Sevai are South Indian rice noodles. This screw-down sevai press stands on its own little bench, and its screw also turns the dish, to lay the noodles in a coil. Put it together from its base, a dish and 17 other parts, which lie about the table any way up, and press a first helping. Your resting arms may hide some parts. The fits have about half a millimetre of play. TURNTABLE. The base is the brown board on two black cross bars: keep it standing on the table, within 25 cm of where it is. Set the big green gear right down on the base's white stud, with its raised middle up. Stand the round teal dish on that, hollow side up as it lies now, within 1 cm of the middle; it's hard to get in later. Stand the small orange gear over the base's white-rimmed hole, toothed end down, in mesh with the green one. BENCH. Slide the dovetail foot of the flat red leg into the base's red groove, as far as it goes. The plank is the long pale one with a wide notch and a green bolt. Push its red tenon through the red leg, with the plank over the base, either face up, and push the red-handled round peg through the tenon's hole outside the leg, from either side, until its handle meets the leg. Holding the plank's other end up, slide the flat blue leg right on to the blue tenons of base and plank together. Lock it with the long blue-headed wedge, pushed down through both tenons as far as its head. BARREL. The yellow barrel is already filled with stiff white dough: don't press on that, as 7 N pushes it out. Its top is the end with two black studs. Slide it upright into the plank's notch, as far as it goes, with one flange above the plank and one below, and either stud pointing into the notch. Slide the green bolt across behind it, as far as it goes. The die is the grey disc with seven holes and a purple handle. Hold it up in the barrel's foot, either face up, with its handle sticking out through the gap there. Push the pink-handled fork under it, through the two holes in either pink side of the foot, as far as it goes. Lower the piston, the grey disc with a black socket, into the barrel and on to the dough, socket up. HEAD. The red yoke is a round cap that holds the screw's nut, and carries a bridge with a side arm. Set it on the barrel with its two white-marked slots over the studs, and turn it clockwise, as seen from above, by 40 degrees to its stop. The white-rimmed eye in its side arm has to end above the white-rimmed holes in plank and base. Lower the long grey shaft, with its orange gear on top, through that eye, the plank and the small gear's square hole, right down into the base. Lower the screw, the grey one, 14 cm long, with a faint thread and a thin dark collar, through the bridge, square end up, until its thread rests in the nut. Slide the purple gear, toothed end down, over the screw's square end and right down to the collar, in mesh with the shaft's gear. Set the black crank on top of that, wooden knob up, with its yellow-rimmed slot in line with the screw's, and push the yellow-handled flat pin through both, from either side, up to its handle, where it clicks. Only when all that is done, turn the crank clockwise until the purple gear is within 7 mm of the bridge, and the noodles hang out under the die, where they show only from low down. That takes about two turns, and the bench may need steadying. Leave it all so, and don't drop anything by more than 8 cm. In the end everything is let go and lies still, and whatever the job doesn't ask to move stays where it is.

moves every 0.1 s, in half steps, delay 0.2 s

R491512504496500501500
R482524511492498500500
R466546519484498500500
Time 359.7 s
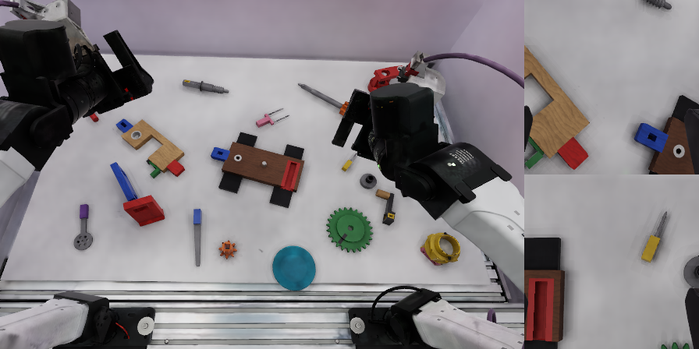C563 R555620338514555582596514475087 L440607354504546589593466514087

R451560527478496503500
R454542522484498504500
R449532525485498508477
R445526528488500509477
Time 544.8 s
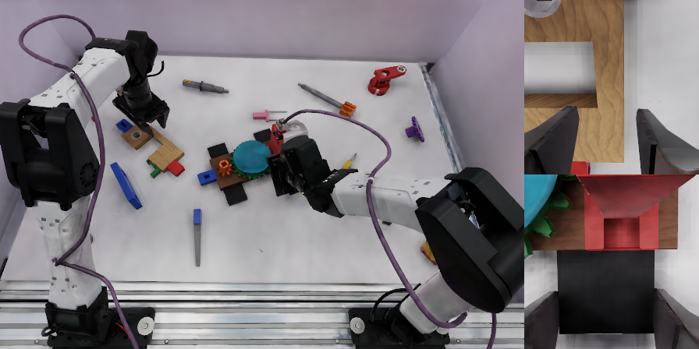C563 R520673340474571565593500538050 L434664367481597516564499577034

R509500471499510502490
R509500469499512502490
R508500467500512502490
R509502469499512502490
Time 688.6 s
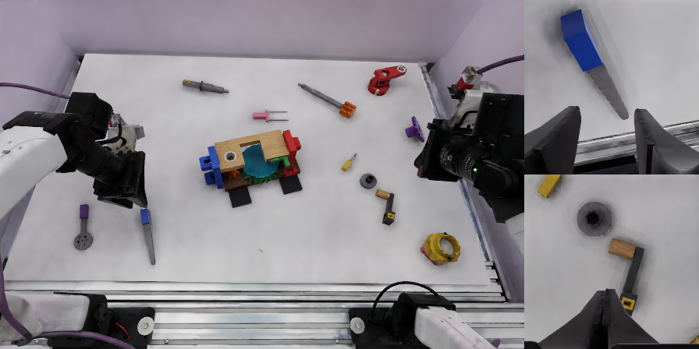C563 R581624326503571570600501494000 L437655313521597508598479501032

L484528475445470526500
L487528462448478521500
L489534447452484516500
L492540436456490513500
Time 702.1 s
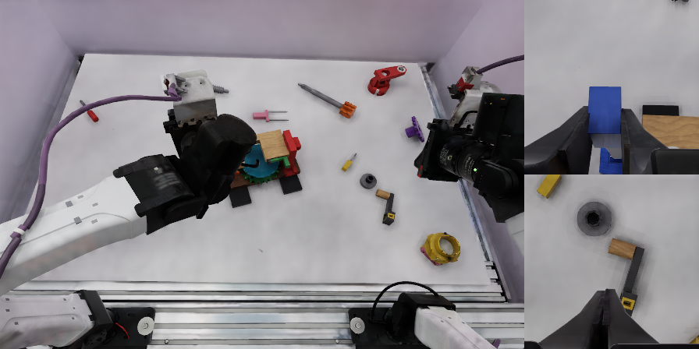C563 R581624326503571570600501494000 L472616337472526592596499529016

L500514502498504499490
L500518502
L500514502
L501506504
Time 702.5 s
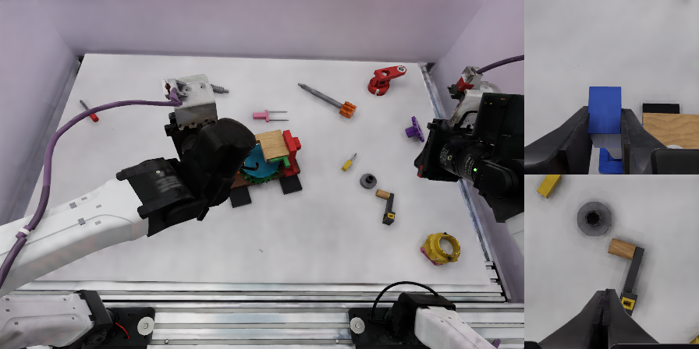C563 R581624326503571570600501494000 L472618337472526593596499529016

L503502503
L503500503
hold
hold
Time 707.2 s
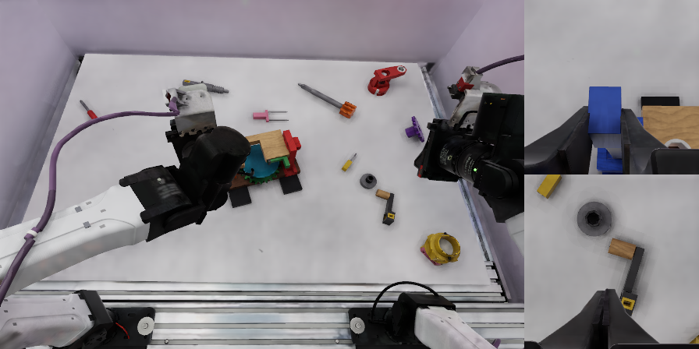C563 R581624326503571570600501494000 L472622337475527593596498526016

L502506501
L502506501
L502506501
L502506501
L500506502
L500506502
L500504500
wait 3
L502508501
L504512501501500498490
L504520501
L504524501
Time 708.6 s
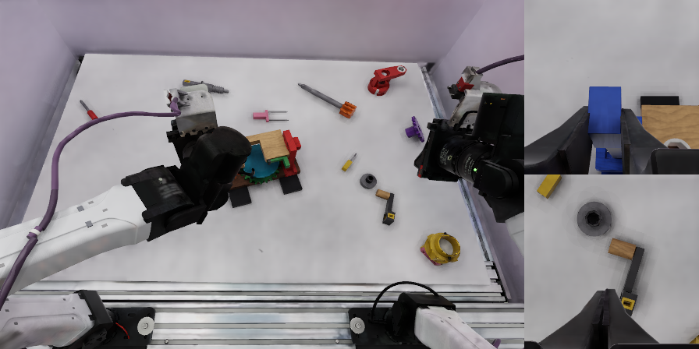C563 R581624326503571570600501494000 L472623338475527593596498526016

L505524503
L505524503
L505526503
L505524503
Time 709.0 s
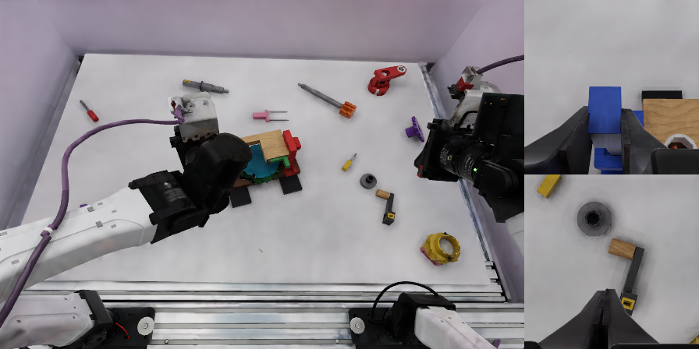C563 R581624326503571570600501494000 L472627338475527593596499526016

L507524502
L507524502
L506522501
L504522501
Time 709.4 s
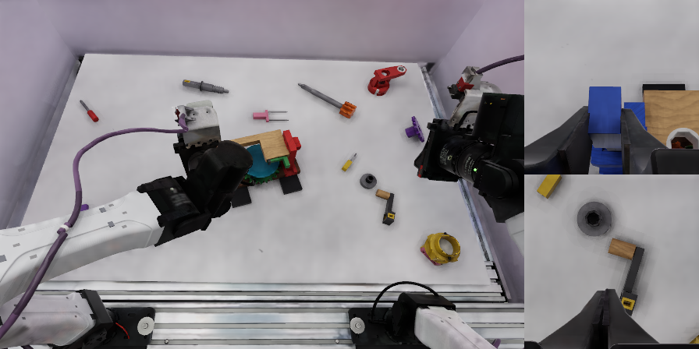C563 R581624326503571570600501494000 L472632338475528593596499526016

L506520501
L507520502
L507514502
L504512501
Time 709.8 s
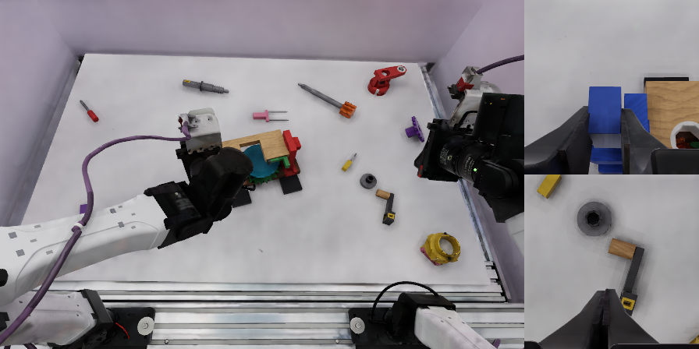C563 R581624326503571570600501494000 L472637338475528593596499526016

L504508499504500499490
L504510499
L504512499500500502490
L502508500
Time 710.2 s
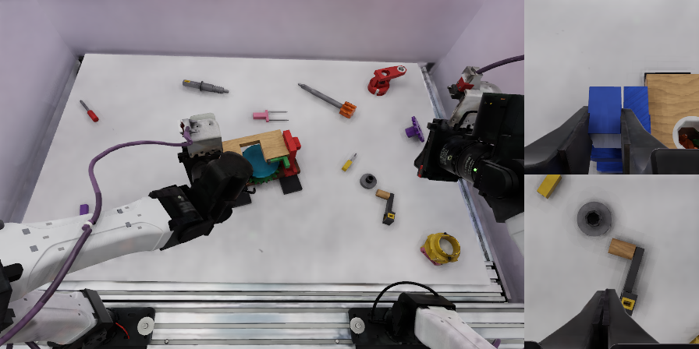C563 R581624326503571570600501494000 L472640338475527593596499526016

hold
hold
L501498498502498500514
L501496498502500500507
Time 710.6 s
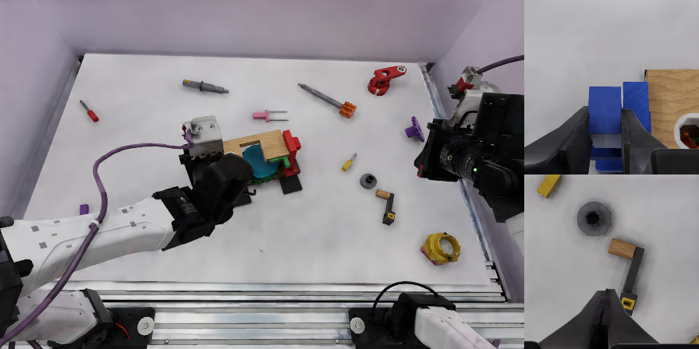C563 R581624326503571570600501494000 L473641338475528593596499526016

L500496500502498500506
hold
hold
hold
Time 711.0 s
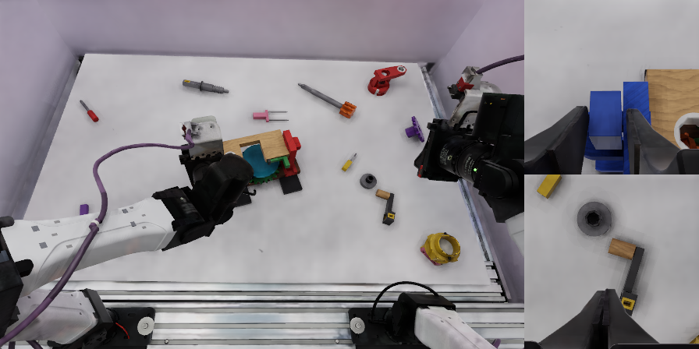C563 R581624326503571570600501494000 L473642338475528593596499526023

hold
hold
hold
hold
hold
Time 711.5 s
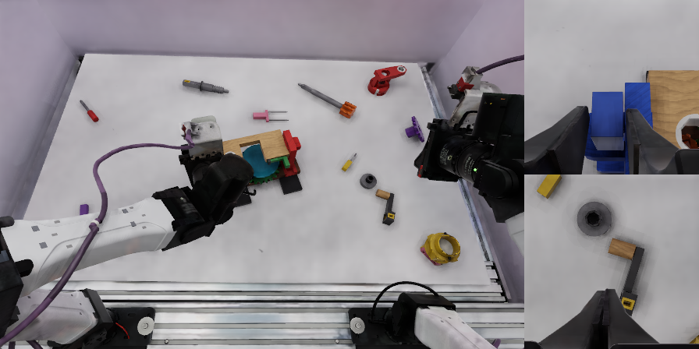C563 R581624326503571570600501494000 L472641338474527593596500527023

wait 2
L504498501
L506498501
L506498501
L506496501
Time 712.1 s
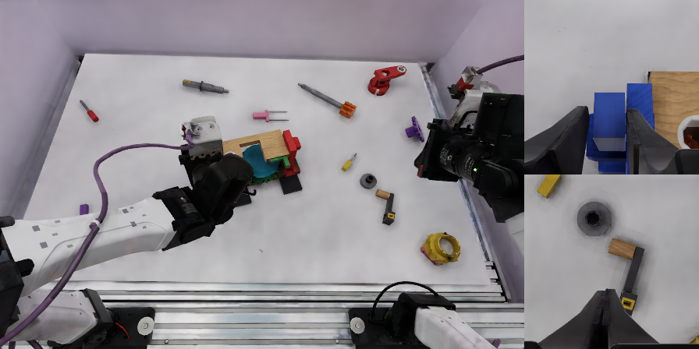C563 R581624326503571570600501494000 L472641338474527593596500527023

L500494498
L495494497
L495494497
L495494497
L502494500
L506494501
L506494501
L506494501
L506494501
L500494498
L495494497
L495494497
L498494499
L500494498
L500494498
L500494498
L500496498
L500494498
L500494498
L500496498
hold
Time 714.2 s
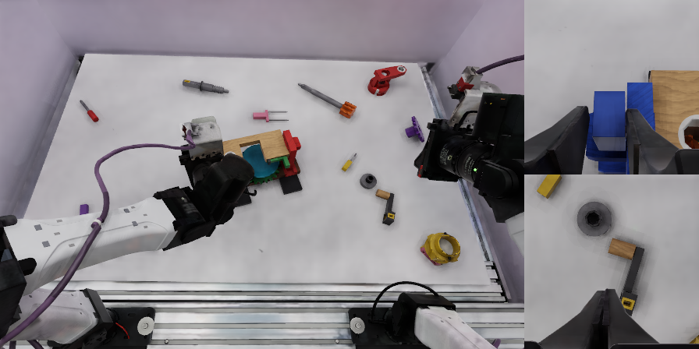C563 R581624326503571570600501494000 L472642338473527593596500528023

hold
L500504500
L500504500
L500504500
L500504500
L500504500
L500504500499500502478
L500504500499500502478
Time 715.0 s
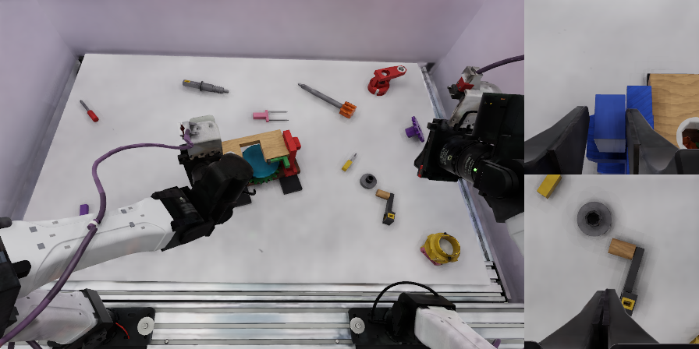C563 R581624326503571570600501494000 L472641338474527593596499528023

L500504500499500502485
L500504500499500502486
L500504500499500502486
hold
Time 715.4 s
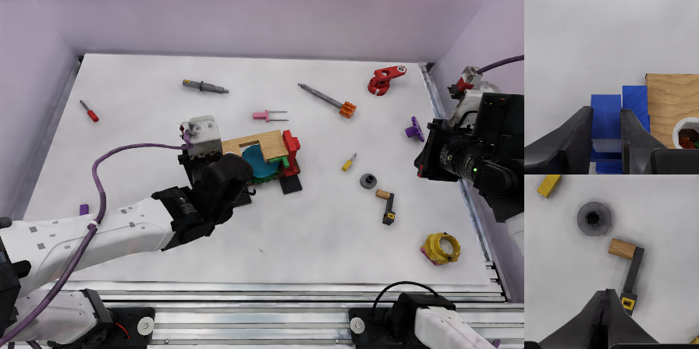C563 R581624326503571570600501494000 L472641338474527593596498528016

hold
L500504500
L500504500
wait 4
L500494498
L500486498
L500486498
L500488498
L497490497
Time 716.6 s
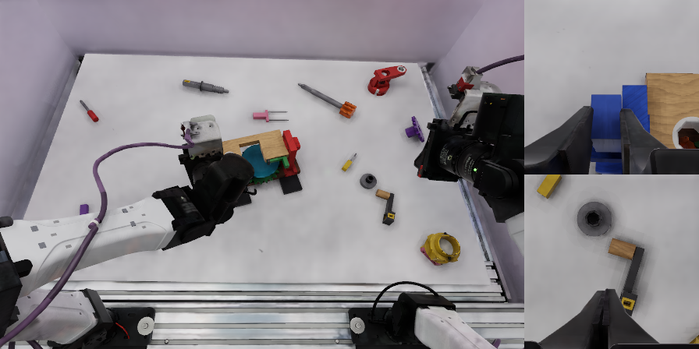C563 R581624326503571570600501494000 L472641338474527593596499528016

L497490497
L497490497
L497490497
L498490499
L498490499
L498490499
L498490499
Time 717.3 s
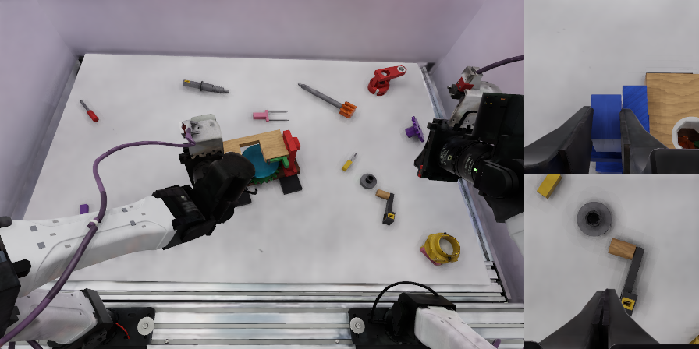C563 R581624326503571570600501494000 L472640338474527593596499528016

L498492499
L498494499
L498496500
hold
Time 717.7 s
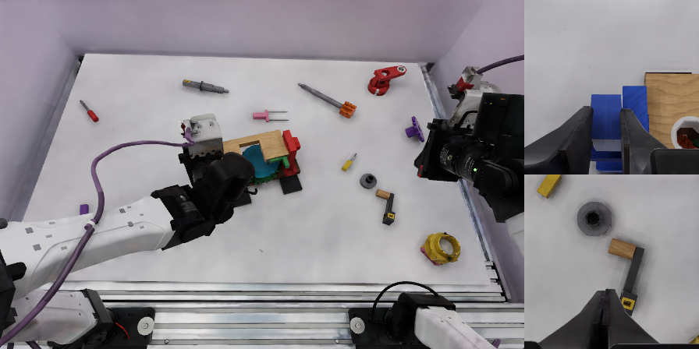C563 R581624326503571570600501494000 L472640338474527593596499527016

hold
L500502500
L502506500502502501490
L502508500502502500490
L502510500501502498490
L498514499
L495518497499500494490
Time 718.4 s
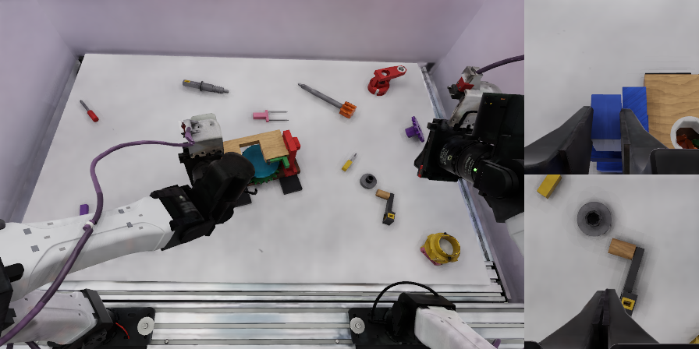C563 R581624326503571570600501494000 L473639338474527593596500527016

L496518499497500497490
L496518499
L498516500
L499514504
L499514504
L500516502498500500490
L504520501
L504522501
L500526502
L498528500500500498490
L498528500
L500528500
L500528500498500499514
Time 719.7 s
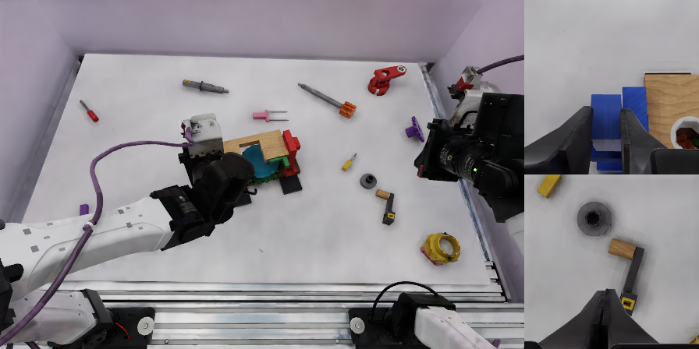C563 R581624326503571570600501494000 L473639338474527593596499527016

L500528500498500499507
L500526500498500499506
L500520502
L505506505
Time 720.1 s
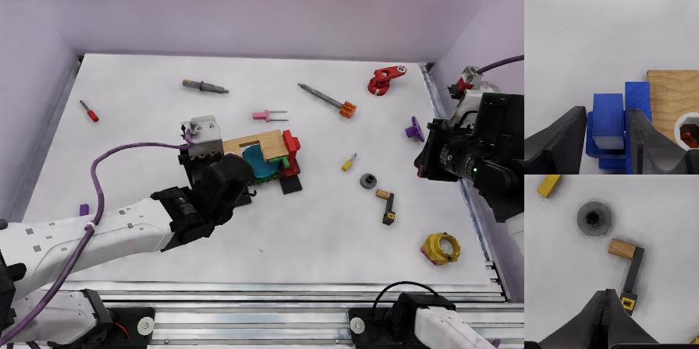C563 R581624326503571570600501494000 L472641337474527593596501527024

L505498505502500493500
L507496504502500493500
L505498503
L504500501
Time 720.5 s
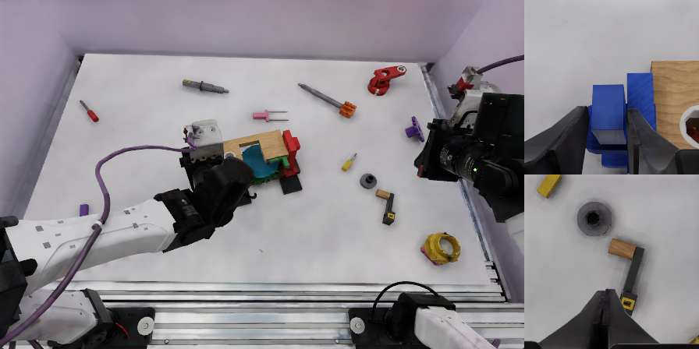C563 R581624326503571570600501494000 L472643337474528592596501527023

L504500501
hold
hold
hold
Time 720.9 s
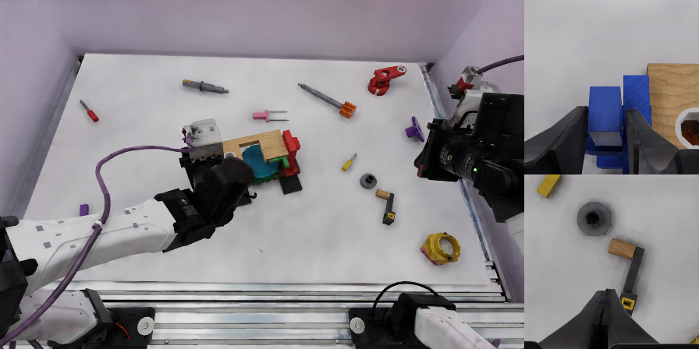C563 R581624326503571570600501494000 L472643337474527593596499527023

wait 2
R509508487495500497540 L500498500500500500506
R519516475492502494540 L500498500500500500506
R534530453485502491540 L503494487500500500505
R543542432479502491526 L508492473
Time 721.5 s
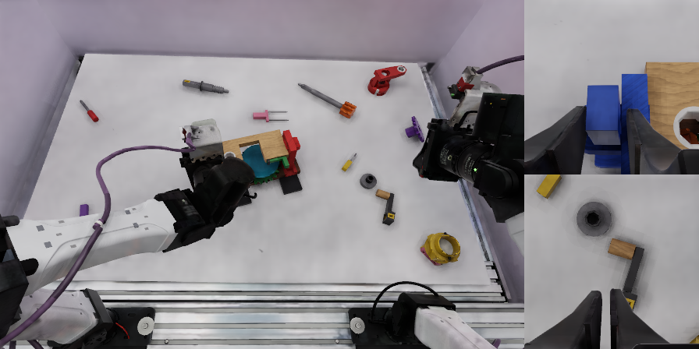C563 R582624326504571570600501494022 L473643337474528593596499527026

R537540433477500491522 L506490474
R536542429476498494512 L507482463
R534546428474494496500 L502476458
R536552421475494498500 L501472452500498502500
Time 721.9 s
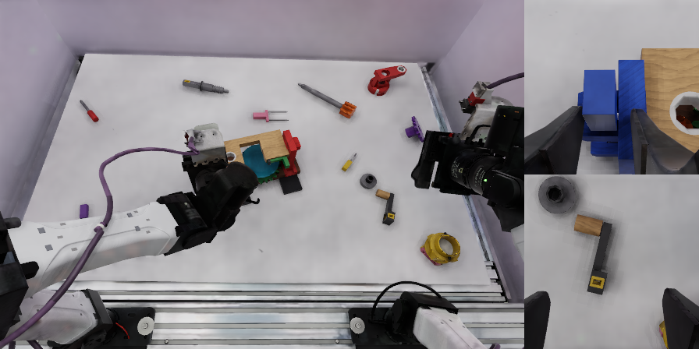C563 R589628319510575566599496489063 L474644335476529593597498526028

R537552415475494500500 L478466462493496504500
R533550416478490503500 L456462474487494505500
R527550419479490505500 L440458484483492506500
R525552420481488507500 L435462485479496505500
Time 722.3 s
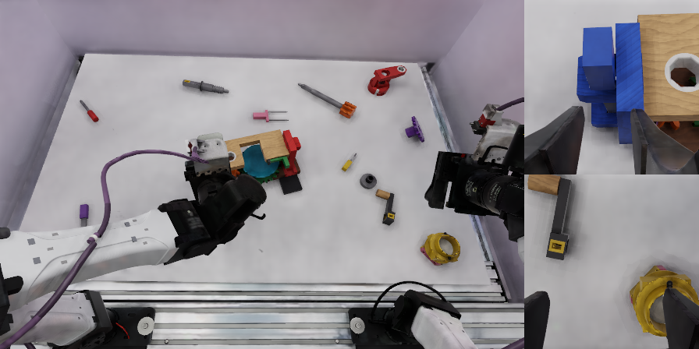C563 R597634310514580558599494486063 L476643329477531592597500524028

R522552421484486510500 L427472487475498506500
R520550423486486512500 L429478487473500507500
R517548428491486513500 L422476486468504506500
R511550436495484514500 L418470485466506504500
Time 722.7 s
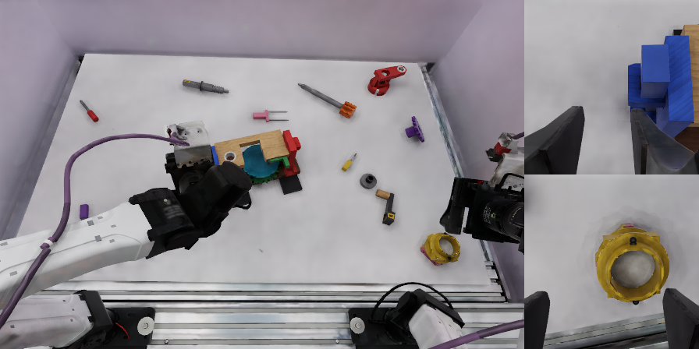C563 R605640298514584552598494483063 L467639328474539588596503527028

R507548445497482513500 L418470483466508504500
R495548472499482513500 L415468482466512504500
R482548502499480511500 L417472479466518502500
R476546520500482510500 L419476479467520502500
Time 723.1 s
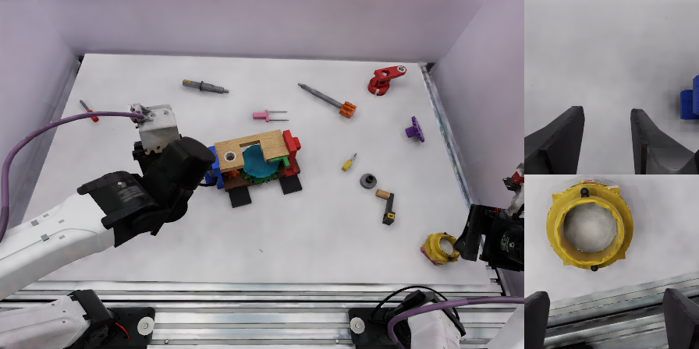C563 R612646288514586549598495481063 L454635327473551581596505529028

R482530521503488505500 L421472478471522499500
R489514515505492503500 L425470479474526496500
R490506511505494503500 L432470482478526495500
R487504507503494505500 L438470482484528496500
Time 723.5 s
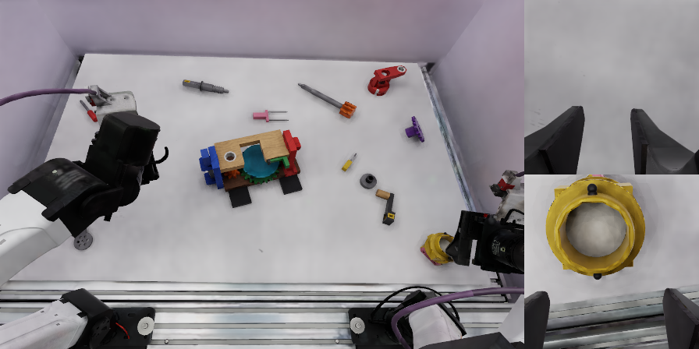C563 R611652288508587548599498487063 L440632326475563574596506527028

R485504506501494506500 L453470483488528495500
R483506504502496508500 L461472485493528496500
R484506502502496508500 L470470489495526495500
R486506501501498506500 L482472492499524496500
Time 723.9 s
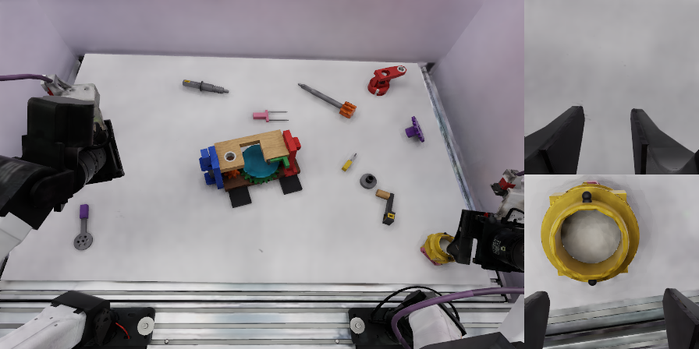C563 R612652289509587549599497487063 L428630324482570569597504522028

R491504498 L488474495501522498500
R493502498 L491474496504518499500
R495500497 L491474496504516499500
L487470499506514499500
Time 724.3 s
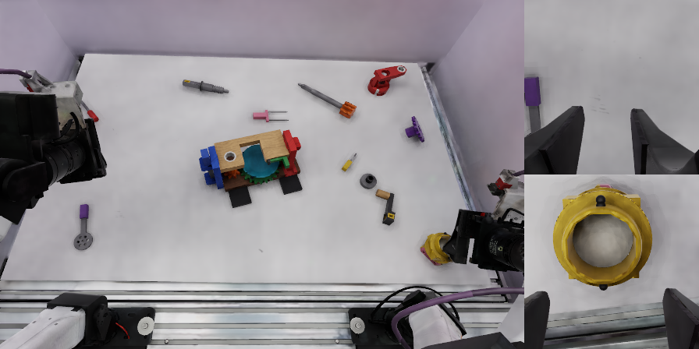C563 R610653290506586550599499488063 L423629323487573567599502517028

L487470499506512501500
L487470499506512501500
L491472498506512501500
L496474499506510501500
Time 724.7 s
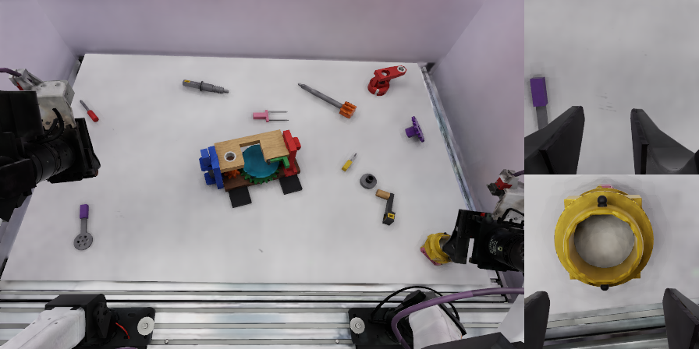C563 R610653290506586550599500489063 L420628323490574567599500514028

L500476500506510501500
L502476501507508502500
L502476501507508502500
L500476502507506502500
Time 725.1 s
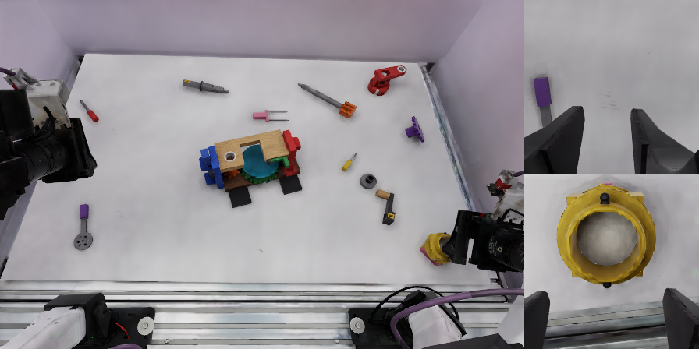C563 R610653289506586550599500489063 L419627322492574567599499512028

L500480502507506502500
L500486500504504501500
L500494498
hold
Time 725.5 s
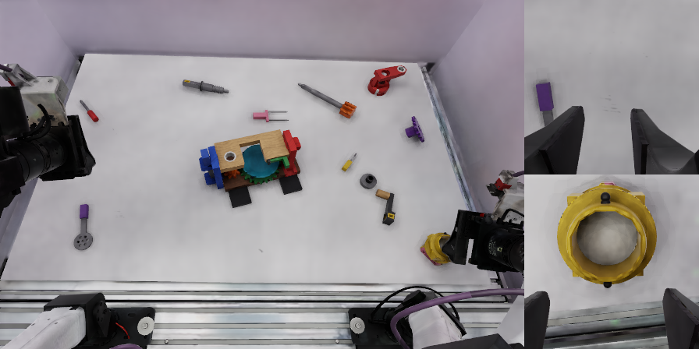C563 R610653289506586550599500489063 L419625323493572569600500510028

hold
hold
R501510504
R502520510498500500500
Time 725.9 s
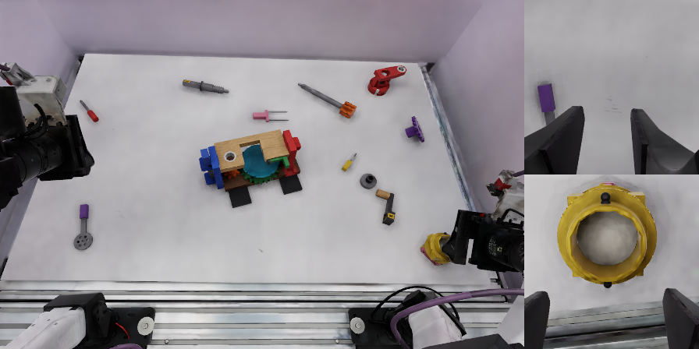C563 R609653289506586550599500489063 L419624322494572569600500509028

R504528516
R511528520
R517526520
R521518518502504493500
R523514517502504493500
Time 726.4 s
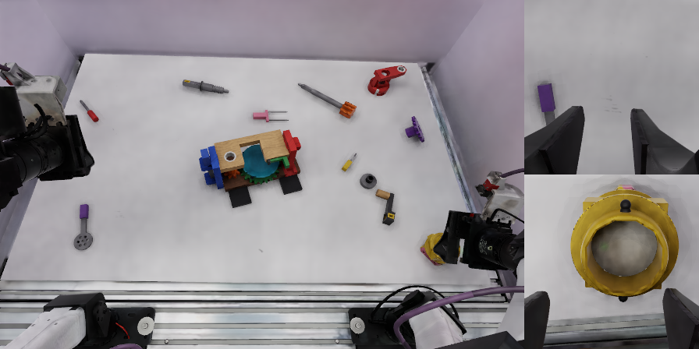C563 R607657290502587549600503491063 L419624322494572569600500509028

R523512517502504493500
R520514516501506494500
R518514516501506494500
R518514514501506496500
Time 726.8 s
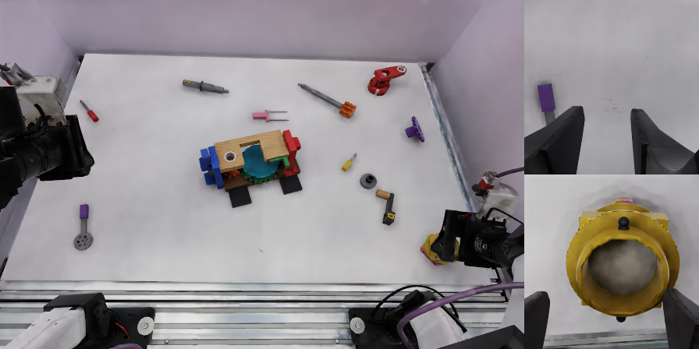C563 R608660292502587549600503492063 L419624322494572569600500509028

R517510510501506496500
R516506506501506496500
R516500506501504496500
R516498506501504494500
